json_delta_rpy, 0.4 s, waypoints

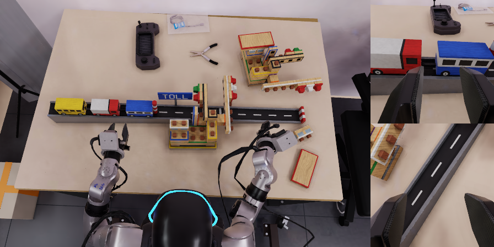R 376 -289 80, 80 -33 -51, -60 -56 -57, 55. L 334 227 145, 97 0 -25, 1 -100 0, 35. Camera 49 -6 985, 34 2 -94, 6 -100 0

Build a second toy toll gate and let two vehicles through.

{"right": {"position": {"x": -2.7, "y": -40.2, "z": -10.0}, "rotation": {"roll": -16.5, "pitch": 6.9, "yaw": -10.9}, "grip": 0.68}, "left": {"position": {"x": -1.4, "y": 7.0, "z": -1.9}, "rotation": {"roll": 0.2, "pitch": 0.5, "yaw": 0.6}, "grip": 0.44}}
